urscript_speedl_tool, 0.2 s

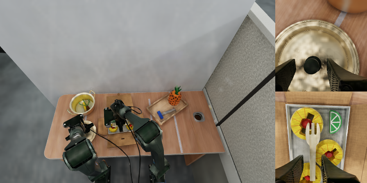R -105 940 402, -1 100 2, -15 -2 99, 26. L -348 962 350, -22 92 33, 83 0 56, 49. Camera 1001, 0 83 56, 100 0 0

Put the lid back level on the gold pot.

speedl(in_tool([0.001, -0.002, -0.028, 0.00, 0.00, 0.00]), a=5) # right
rq_move(190) # right
speedl(in_tool([-0.001, 0.003, 0.006, -0.01, 0.00, 0.04]), a=5) # left
rq_move(128) # left
